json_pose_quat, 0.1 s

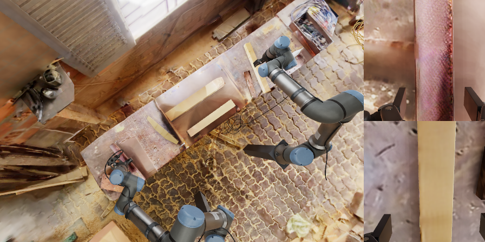R 618 -714 78, 0 0 -100, 38 92 0, 88. L 747 517 62, 21 0 -98, -1 -100 0, 61. Camera 588 119 1370, 8 -8 -99, -67 -74 0
{"right": {"position": [0.618, -0.714, 0.078], "rotation": [0.000, 0.196, 0.981, 0.000], "gripper": 0.088}, "left": {"position": [0.747, 0.517, 0.062], "rotation": [0.000, 0.994, -0.006, 0.105], "gripper": 0.061}}

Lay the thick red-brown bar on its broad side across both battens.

{"left": {"position": [0.747, 0.517, 0.047], "rotation": [0.001, 0.995, -0.006, 0.103], "gripper": 0.062}}
